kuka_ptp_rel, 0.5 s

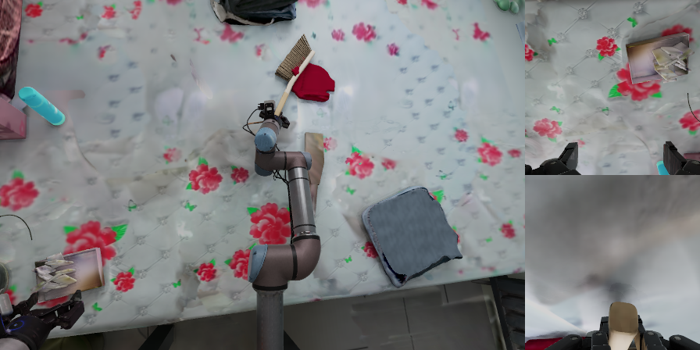R joints 90 -9 24 -150 -107 17, 1051 -254 34, 69 -30 -66, 40 92 0, 27. L joints 73 -127 112 -101 -81 -15, 369 372 426, 48 1 -88, -1 100 1, 88. Camera 458 -4 1242, 25 -14 -96, -2 -99 14

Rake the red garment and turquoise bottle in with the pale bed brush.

R: PTP_REL {A1 0.12, A2 -0.51, A3 0.55, A4 2.55, A5 -5.84, A6 6.75}
R: GRIP(0.0)
